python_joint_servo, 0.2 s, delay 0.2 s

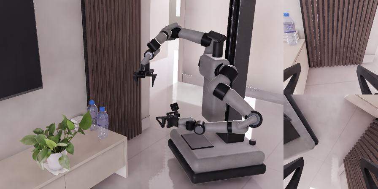R joints -101 35 -79 -99 53 75 -49, 448 -87 297, -1 1 -100, 90 -43 -1, 89. L joints 38 58 -3 -144 26 -9 -29, 370 34 131, 50 -87 -1, -87 -50 0, 89. Torso joints 120. Base. Camera 902 1718 913, -22 -91 -34, -97 23 0
right.servo_j([-1.754, 0.617, -1.378, -1.722, 0.922, 1.304, -0.852])
right.gripper.move(0.089)
left.servo_j([0.668, 1.017, -0.056, -2.508, 0.446, -0.160, -0.504])
left.gripper.move(0.089)
torso.move(0.120)
base.move(0.000, 0.000, 0.000)

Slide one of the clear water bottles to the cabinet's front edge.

base.move(0.020, -0.003, 0.011)
